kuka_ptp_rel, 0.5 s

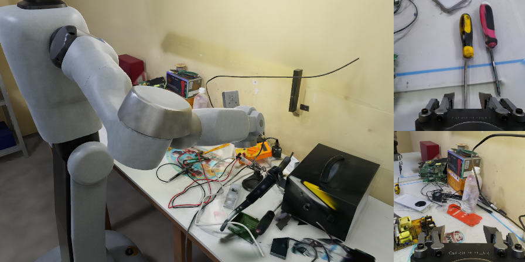R joints -101 8 41 106 56 5 -46, 396 -238 214, 39 83 -41, 91 -42 0, 59. L joints -22 -6 95 -68 -29 -32 69, 326 517 49, -5 -48 -88, -100 9 1, 39. Camera -217 -922 684, 54 68 -49, 78 -62 0

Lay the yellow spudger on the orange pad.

R: GRIP(59.7)
L: PTP_REL {A1 -2.07, A2 1.71, A3 -1.35, A4 -1.53, A5 0.44, A6 1.42, A7 2.93}
L: GRIP(39.8)
